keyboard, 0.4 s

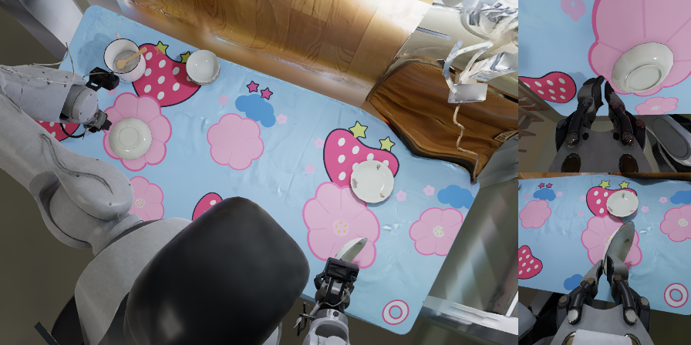R 184 1348 -10, 18 59 79, 96 7 -27, 7. L -414 1430 349, 1 100 0, 91 0 -42, 0. Camera 1470, 0 99 15, 100 0 0

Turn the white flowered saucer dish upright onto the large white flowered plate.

R> d18 f8 w46 k7 q6 l12 x7
